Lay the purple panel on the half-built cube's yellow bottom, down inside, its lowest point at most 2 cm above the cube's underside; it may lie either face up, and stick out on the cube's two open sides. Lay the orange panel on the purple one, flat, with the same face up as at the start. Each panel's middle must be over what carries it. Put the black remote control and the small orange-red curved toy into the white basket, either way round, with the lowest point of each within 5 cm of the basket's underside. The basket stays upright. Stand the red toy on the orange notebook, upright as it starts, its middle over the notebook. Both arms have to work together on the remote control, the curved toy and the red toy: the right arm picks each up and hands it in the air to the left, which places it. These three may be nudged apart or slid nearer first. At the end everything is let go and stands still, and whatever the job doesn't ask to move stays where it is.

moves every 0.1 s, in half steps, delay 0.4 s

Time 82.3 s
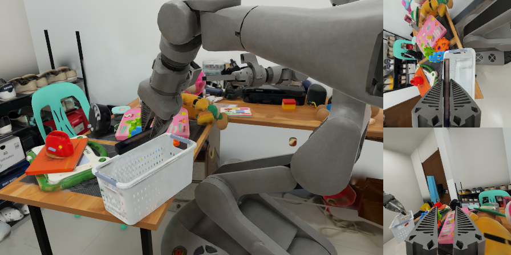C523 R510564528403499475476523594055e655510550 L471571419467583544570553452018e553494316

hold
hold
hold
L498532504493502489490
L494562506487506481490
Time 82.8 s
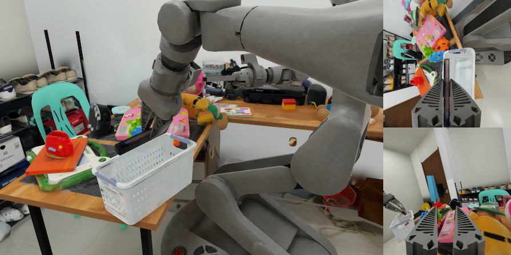C523 R511565528403500475476524594055e655510550 L471572418467584544570553452018e550493317

L497582512485508477490
L495580514485510479490
L497576514487508485490
L495572514489506491490
L497566514492504495490
L497562512494504498490
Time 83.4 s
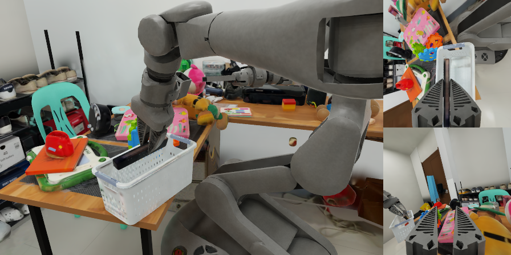C523 R510565528403500475476524594055e655510550 L469586419480591536574538444018e539490322

L499546510
L501532508e485512513
L504518504e496516502
L489494507
L494494504500500502515
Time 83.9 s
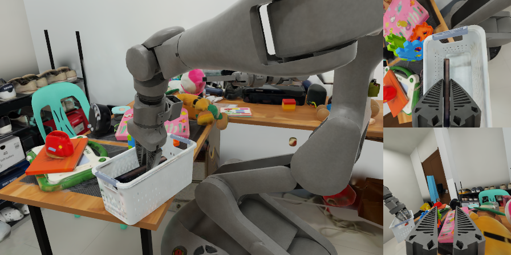C523 R510565528403500475476524594055e655510550 L466601421484594531573532439018e527488331

L502500498500500500515
L504502498500500500514
L504502500
L504502500
hold
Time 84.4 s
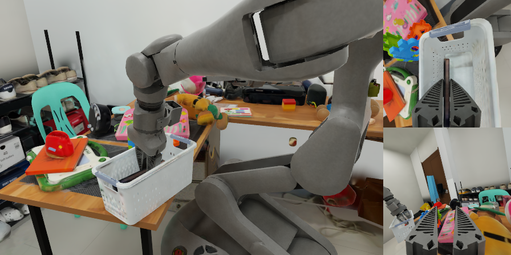C523 R510565528403500475476524594055e655510550 L466603422484594531573532439029e525490332

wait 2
L504474496502498498500
L509446493
L507422492508496503500
L507416490512494505500
L505406490515492513500
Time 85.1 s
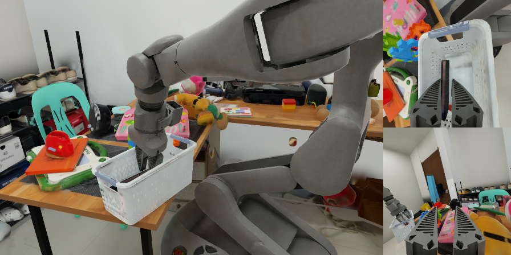C523 R510565528403500475476524594055e655510550 L468602421485594531573532439031e528491330

L503398492519492521500
L506418494517492521500
L507440492513494517500e568498468
L502466496507496511500e537488484
L508496497
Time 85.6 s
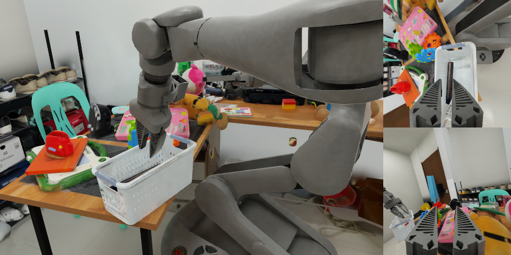C523 R510565528403500475476524594055e655510550 L469579420475588540572544446031e540493321

L504502500
hold
hold
hold
hold
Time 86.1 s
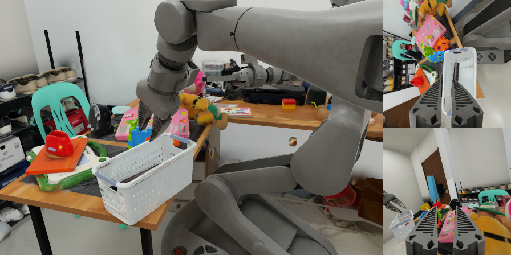C523 R510565528403500475476524594055e655510550 L470572419467584543569553451031e551495316

hold
hold
hold
hold
hold
hold
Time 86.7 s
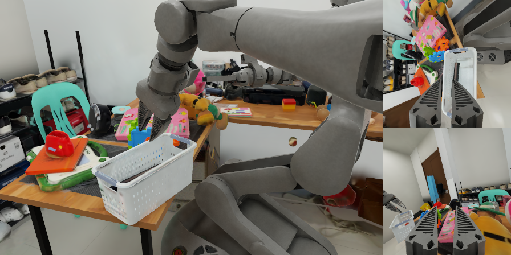C523 R510565528403500475476524594055e655510550 L470572419467584544569553451031e551495316

hold
hold
hold
hold
hold
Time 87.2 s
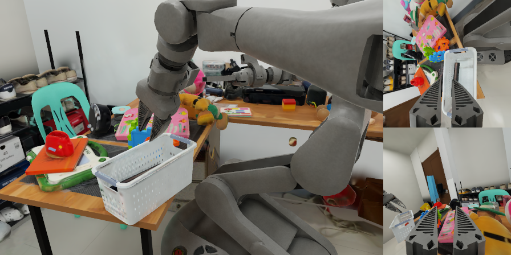C523 R510565528403500475476524594055e655510550 L470572419467584544569553451031e551494316

done
